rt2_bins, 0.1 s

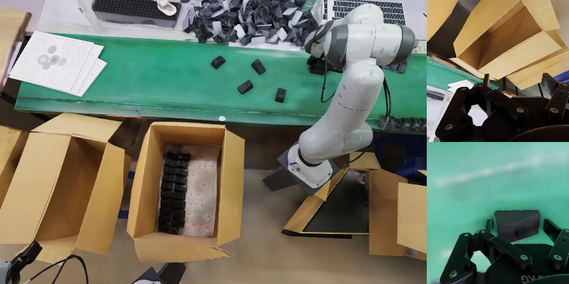R 291 -880 7, 0 1 -100, 80 60 0, 88. L 353 525 406, 50 -2 -87, 2 100 -1, 88. Camera 91 12 1198, 20 -17 -97, -64 -77 0

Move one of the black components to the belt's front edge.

0 128 128 127 128 128 128 0 128 128 128 128 128 128 0
